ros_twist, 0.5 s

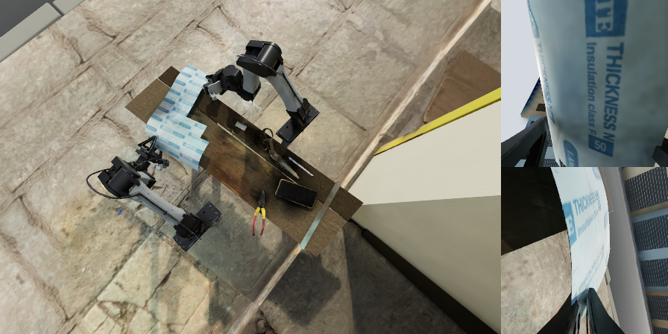R 449 -188 20, 89 27 -36, 43 -25 87, 9. L 398 185 6, 24 -97 -4, -16 0 -99, 69. Camera -110 132 1077, 12 -14 -98, -72 -69 1

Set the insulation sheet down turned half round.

right_twist: {linear: {x: 0.001, y: 0.001, z: 0.001}, angular: {x: 0.00, y: 0.00, z: -0.01}}
right_gripper: {position: 0.003}
left_twist: {linear: {x: 0.000, y: 0.000, z: -0.001}, angular: {x: 0.01, y: 0.00, z: -0.01}}
left_gripper: {position: 0.061}
